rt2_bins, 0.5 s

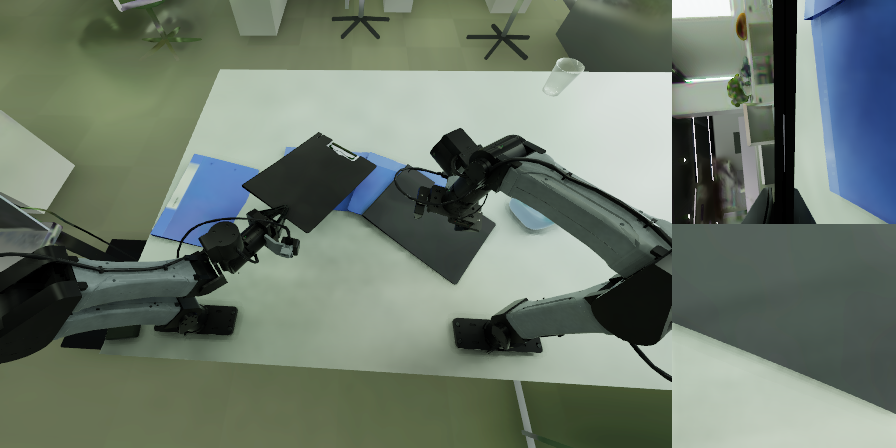R 238 -218 151, 8 9 -99, -23 -97 -11, 98. L 254 160 142, 84 -52 -18, -14 10 -98, 6. Camera -85 -1 727, 46 4 -89, 5 -100 -2

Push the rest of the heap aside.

0 104 149 97 119 139 120 0 132 157 128 128 127 160 255
